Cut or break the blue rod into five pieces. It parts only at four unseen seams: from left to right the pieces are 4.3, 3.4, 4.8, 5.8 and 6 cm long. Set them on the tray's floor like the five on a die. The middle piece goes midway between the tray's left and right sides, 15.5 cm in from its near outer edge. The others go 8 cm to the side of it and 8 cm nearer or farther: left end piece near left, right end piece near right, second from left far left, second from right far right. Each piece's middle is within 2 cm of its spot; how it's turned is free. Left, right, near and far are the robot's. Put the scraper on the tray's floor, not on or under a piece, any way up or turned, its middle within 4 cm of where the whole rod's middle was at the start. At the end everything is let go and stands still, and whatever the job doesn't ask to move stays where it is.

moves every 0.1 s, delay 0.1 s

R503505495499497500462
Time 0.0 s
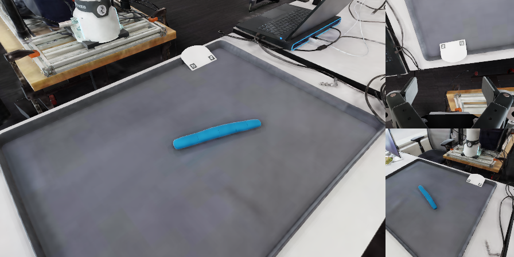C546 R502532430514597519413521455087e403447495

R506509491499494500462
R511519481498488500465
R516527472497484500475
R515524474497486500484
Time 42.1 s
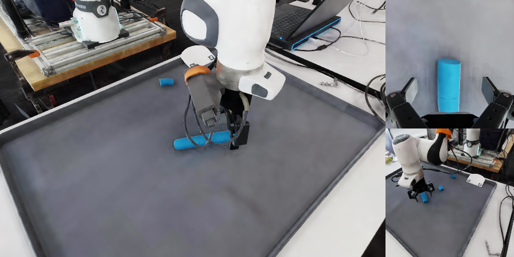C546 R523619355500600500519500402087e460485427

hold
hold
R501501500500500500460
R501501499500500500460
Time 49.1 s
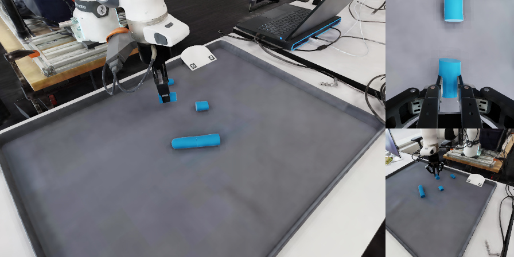C546 R482610383511599499517497402021e424458437

R488510511503499502490
R493511506
R497513504
R499515503
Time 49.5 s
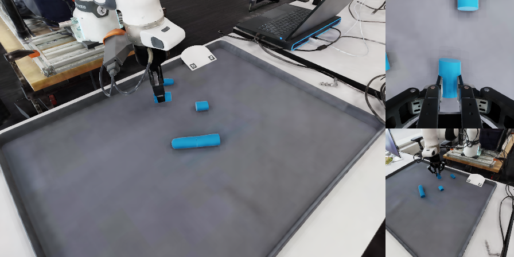C546 R479612386508600501519500402021e424458436

R501516504
R503517503
R505516501
R507515500499502497490
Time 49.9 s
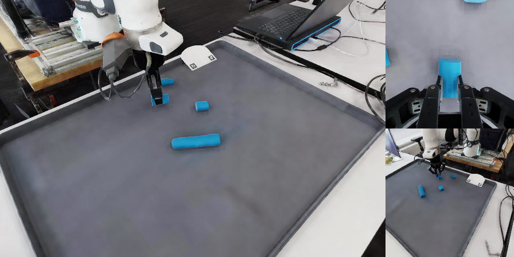C546 R477615387506600503520501402021e424459435

R508512499499502497490
R508509499499503497490
R509507498499503498490
R509506498499503498490
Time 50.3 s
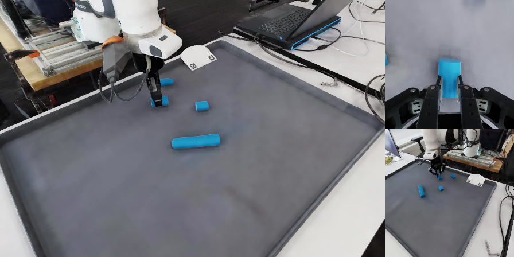C546 R476616387507600503521502402021e424460433

R509506498499503498490
R508506498499503498490
R507505498499502498490
R505504499
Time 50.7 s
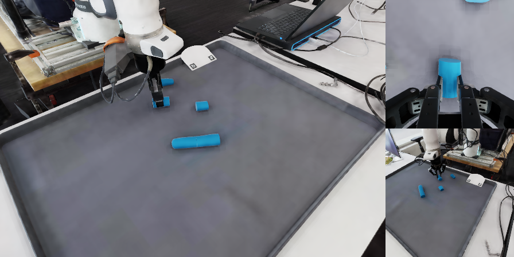C546 R478617387507600502520501402021e425461433

R502502499
hold
hold
hold
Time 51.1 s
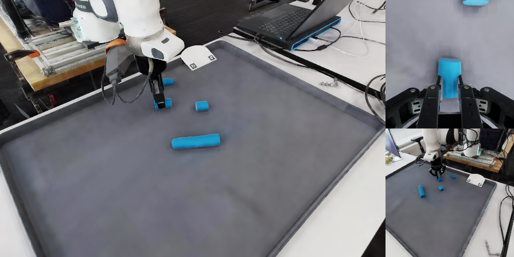C546 R479618387508600502519500402021e425462432

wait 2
R499499500500500500540
R499499500500500500540
R499488500500500500540
R499477500500500500540
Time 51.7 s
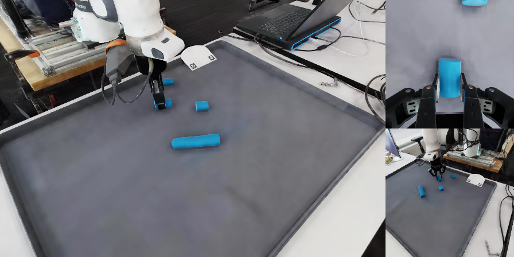C546 R479618386509600502519500402034e425462432

R504465491500501501540
R506457483501501503540
R510466473501500504532
R514477466501500504523
